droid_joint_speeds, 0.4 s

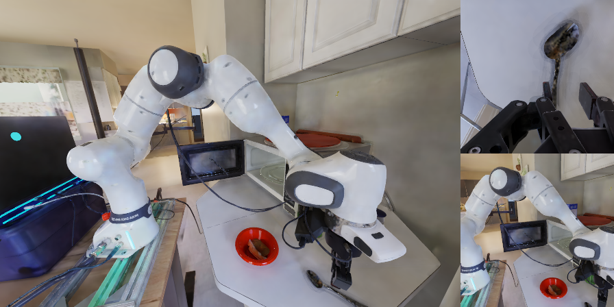R joints -11 40 -15 -102 18 141 5, 608 -269 56, 5 3 -100, 63 77 6, 36. Camera 298 -511 493, 13 95 -28, 99 -15 -4

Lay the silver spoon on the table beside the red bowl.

[0.02, 0.04, -0.02, 0.07, -0.02, -0.05, 0.05, 0.60]
